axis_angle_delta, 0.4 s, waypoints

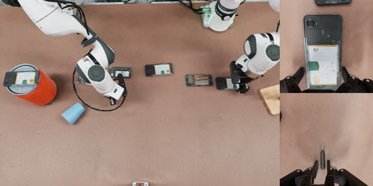R 520 -146 13, -1 5 -100, 96 28 0, 25. L 437 575 2, 0 0 -100, -100 3 0, 89. Camera 856 27 1047, -33 -2 -94, 0 100 -2

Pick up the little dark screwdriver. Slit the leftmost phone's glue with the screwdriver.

right position: 0.0 0.0 -0.7; rotation: -0.16 0.24 -0.96 0.5; gripper: 2.5
left position: -0.3 0.1 0.2; rotation: 0.06 0.40 0.91 0.5
